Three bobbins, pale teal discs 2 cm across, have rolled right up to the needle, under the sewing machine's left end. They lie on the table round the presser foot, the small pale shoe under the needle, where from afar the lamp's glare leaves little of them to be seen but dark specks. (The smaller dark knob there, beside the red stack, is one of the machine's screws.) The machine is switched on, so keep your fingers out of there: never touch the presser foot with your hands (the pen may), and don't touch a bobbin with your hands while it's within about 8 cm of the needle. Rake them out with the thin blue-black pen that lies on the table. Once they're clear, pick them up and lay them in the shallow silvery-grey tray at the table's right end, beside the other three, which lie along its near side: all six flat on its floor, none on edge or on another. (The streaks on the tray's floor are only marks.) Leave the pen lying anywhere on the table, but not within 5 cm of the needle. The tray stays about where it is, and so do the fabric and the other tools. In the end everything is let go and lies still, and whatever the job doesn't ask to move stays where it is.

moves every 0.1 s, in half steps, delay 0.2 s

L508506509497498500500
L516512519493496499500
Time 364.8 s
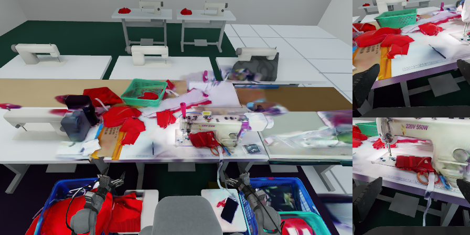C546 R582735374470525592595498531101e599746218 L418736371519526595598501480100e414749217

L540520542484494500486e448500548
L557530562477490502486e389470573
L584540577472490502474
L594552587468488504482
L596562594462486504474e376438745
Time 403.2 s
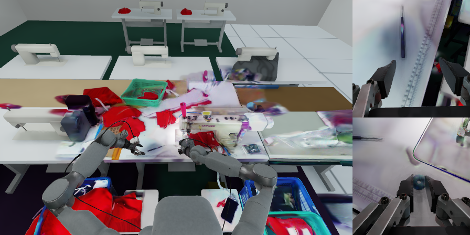C546 R512771431469575559589502545019e610695334 L447762417556579525540501408060e381693312

R619476494502508501500e569472438
R631486495502508501500
R644496495503510500500
R640496494503510500500
R640496494500510500500
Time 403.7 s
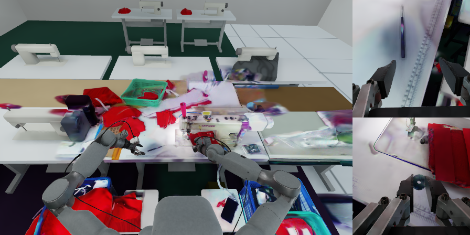C546 R542765429473574561592502539019e625689319 L447762417556579525540501408060e381693312

R640496497500510500500
R645494501503510500500
R649496499503512500500
R650496497501512498500
R649496499501510498500
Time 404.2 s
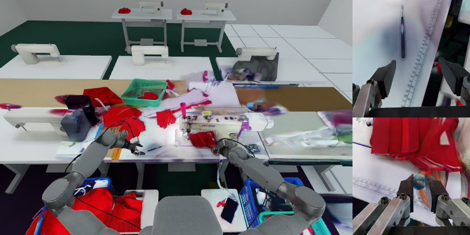C546 R573766427477574563595502532019e636687303 L447762417556579525540501408060e381693312

R650494500501512498500
R653496500501512498500
R652494499503512500500
R656496500503512500500e509510468
R643496499501512498500e505510478
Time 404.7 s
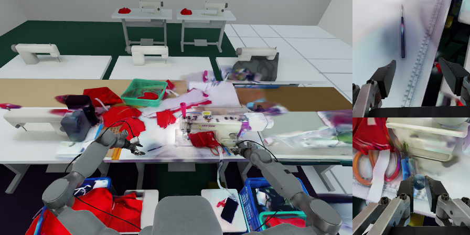C546 R612766425482574564597502524019e641687289 L447762417556579525540501408060e381693312

R629498498500512500500
R589496500501508498500
R564494502501506498500
R526496504
R513496503
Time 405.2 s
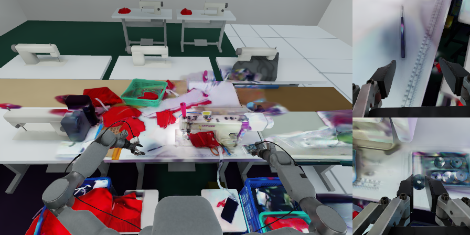C546 R637766424487574565598502517019e643688285 L447762417556579525540501408060e381693312

R500496506
R499496504
R499496504
R499496504
R499496504
R500498503
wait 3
R498504514
R498510527
R492522552
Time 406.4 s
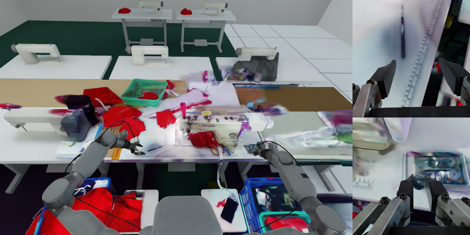C546 R639766425487574566599502517019e642688286 L447762417556579525540501408060e381693312

R492534567
R494544550
R503548524
R510544503
R503534500
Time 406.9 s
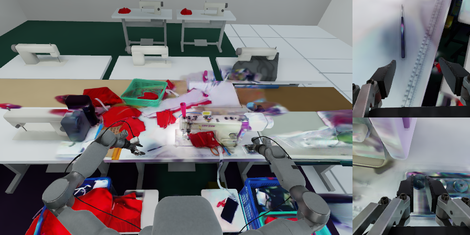C546 R637773437487574566599502517019e638690299 L447762417556579525540501408060e381693312

R501520498500500500514
R500512497500500500509
R500506497499500502506
R500504497
R500504497
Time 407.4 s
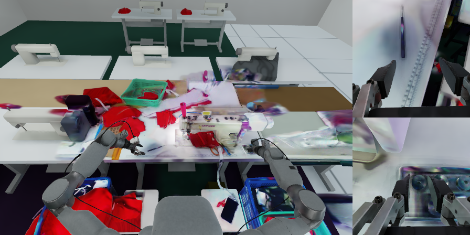C546 R637777438487574566599502517028e637692301 L447762417556579525540501408060e381693312

R500504497
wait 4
R500488497
R500476497
R502446491
R503424484
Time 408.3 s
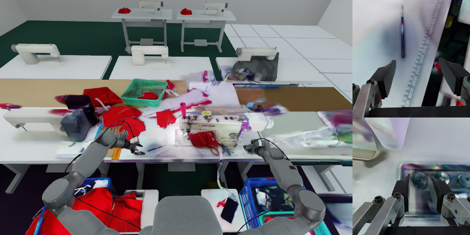C546 R637776437487575565599503517028e638691298 L447762417556579525540501408060e381693312

R509422462503500500519
R509432444503500500519
R513448427501498498532
R510454427503498500522
R504468446503498500519
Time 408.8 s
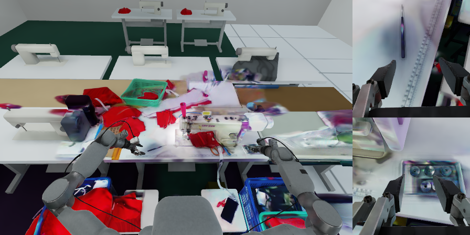C546 R640762427488575565599502516047e642687288 L447762417556579525540501408060e381693312

R500478466503498500509
R495488488502498501505
R498492496
R499494502
R500494503
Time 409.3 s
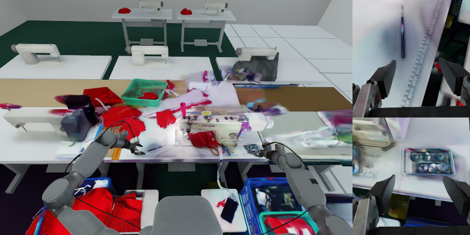C546 R642758416487574566599502517070e644686276 L447762417556579525540501408060e381693312

R499494502
R500494503
R499496502
hold
hold
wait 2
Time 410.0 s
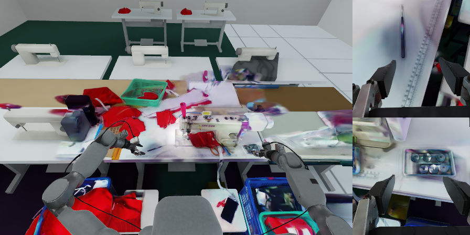C546 R642757417487574566599502517070e644686276 L447762417556579525540501408060e381693312

hold
hold
hold
hold
hold
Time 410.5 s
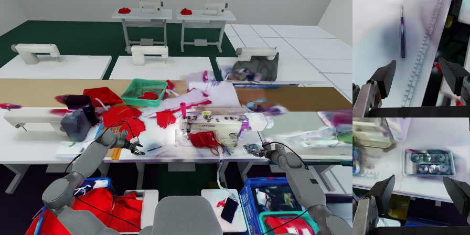C546 R642757417487574566599502517070e644686276 L447762417556579525540501408060e381693312

hold
hold
hold
hold
hold
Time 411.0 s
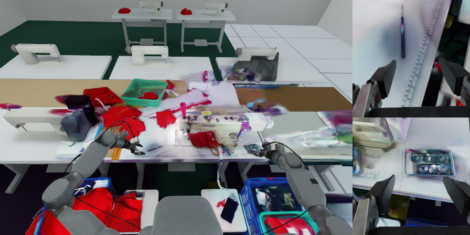C546 R642757417487574566599502517070e644686276 L447762417556579525540501408060e381693312

done
